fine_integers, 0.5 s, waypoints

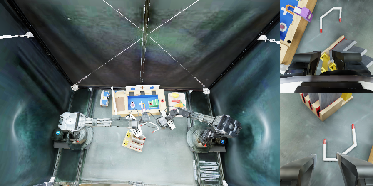R 78 -148 85, -30 53 -79, 86 51 1, 35. L 40 34 191, 13 -19 -97, -86 -51 -2, 24. Camera -198 29 1249, 43 -2 -90, 2 -100 3
7771,-14842,8540,-12533,-22145,-4417,3456,3953,3447,19130,26239,-14963,3261,2376

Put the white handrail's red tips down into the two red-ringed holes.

6951,-14333,5890,-12579,-22031,-4231,3354,4115,3225,20599,25950,-14707,3696,2382
